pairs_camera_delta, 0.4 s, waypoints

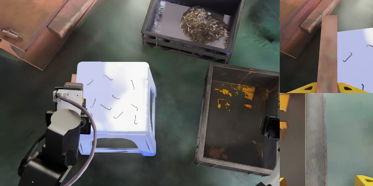R 441 99 1013, 11 -19 97, 99 15 -9, 57. L -169 16 793, -6 -65 76, 99 6 13, 14. Camera 1102, -3 -34 -94

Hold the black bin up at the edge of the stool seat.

R: position x=-1 y=-5 z=+5 rotation rx=+0.0 ry=-0.2 rz=+1.0 grip=-57 | L: position x=+0 y=+2 z=+5 rotation rx=-0.7 ry=+0.0 rz=+0.2 grip=-13
